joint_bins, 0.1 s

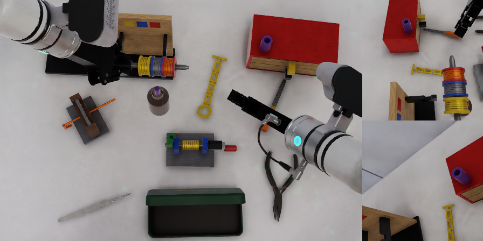R joints 59 77 -177 -93 -11 23 166, 414 -63 102, 51 47 -72, -16 -77 -62, 41. L joints -55 -100 78 48 126 89 -101, 449 139 152, 12 -41 -90, -99 1 -13, 16. Camera 157 26 916, 26 2 -96, 7 -100 0

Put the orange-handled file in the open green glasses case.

137 135 128 129 153 145 113 157 127 129 129 127 130 126 128 0
